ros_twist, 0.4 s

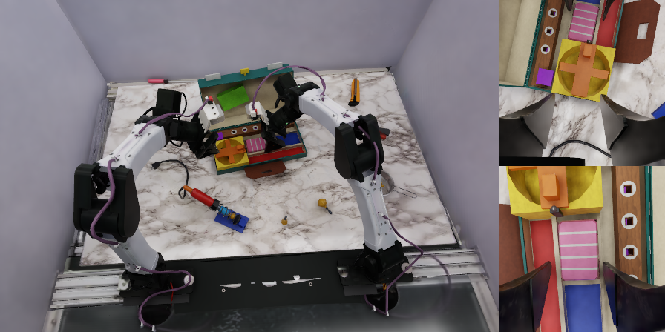R 433 -29 43, -12 69 -71, 99 13 -4, 69. L 385 139 122, 28 -73 -62, -93 -36 0, 60. Camera -127 40 890, 48 -1 -88, -5 -100 -2

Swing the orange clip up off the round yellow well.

right_twist: {linear: {x: -0.006, y: -0.035, z: 0.022}, angular: {x: 0.08, y: -0.08, z: -0.54}}
right_gripper: {position: 0.029}
left_twist: {linear: {x: 0.014, y: -0.108, z: -0.034}, angular: {x: -0.02, y: 0.00, z: -0.27}}
left_gripper: {position: 0.060}
